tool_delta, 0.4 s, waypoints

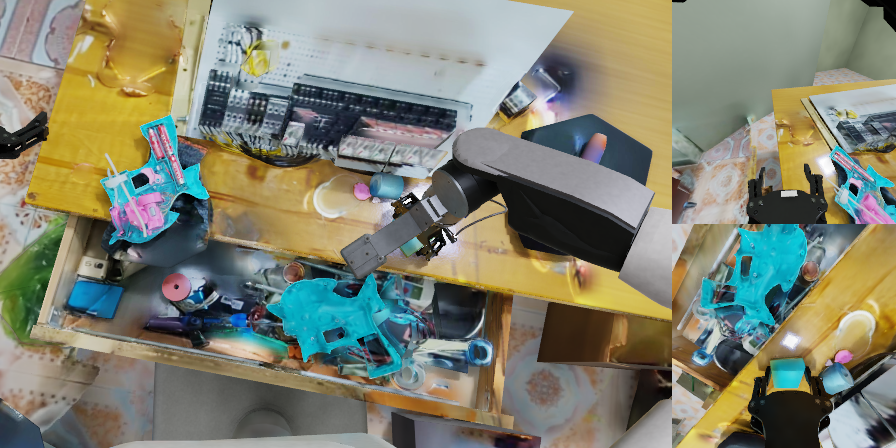R 216 838 192, -1 100 0, -51 0 86, 58. L -326 726 306, 21 57 79, 96 1 -27, 70. Camera 966, 12 97 23, 99 -12 0

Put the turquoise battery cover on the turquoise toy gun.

R503497482500500500494
